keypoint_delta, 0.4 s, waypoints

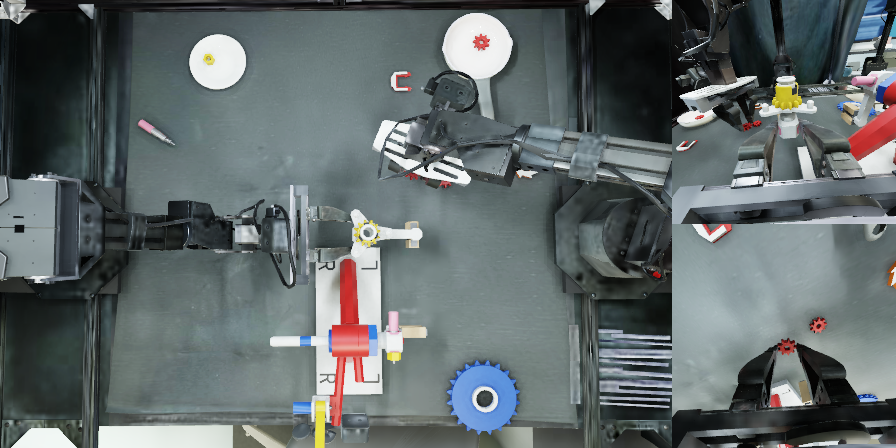R 122 782 136, 2 100 -1, 91 -3 -40, 27. L 32 728 27, 100 -1 0, 0 0 -100, 28. Camera 832, -1 100 6, 100 1 0

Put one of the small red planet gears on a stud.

R498493501500499500492501503 L500500500500500528500500472
